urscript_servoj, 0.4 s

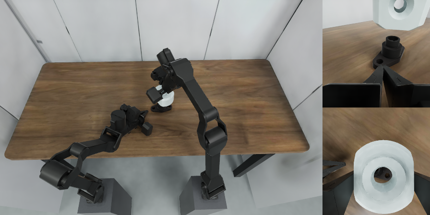R joints 25 110 118 -77 -5 -11, 386 -59 133, 29 22 -93, 60 -80 0, 68. L joints -27 86 28 41 15 4, 341 26 39, 71 -65 -27, -67 -74 0, 0. Camera -135 -30 819, 54 -2 -84, -3 -100 0
servoj([0.4295, 1.9275, 2.0650, -1.3465, -0.0799, -0.1982]) # right
rq_move(55) # right
servoj([-0.4733, 1.4941, 0.4837, 0.7224, 0.2564, 0.0716]) # left
rq_move(255) # left

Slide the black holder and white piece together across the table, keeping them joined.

servoj([0.4152, 1.9242, 2.0368, -1.3283, -0.1172, -0.1979]) # right
rq_move(174) # right
servoj([-0.4804, 1.5529, 0.5276, 0.7383, 0.2526, 0.0664]) # left
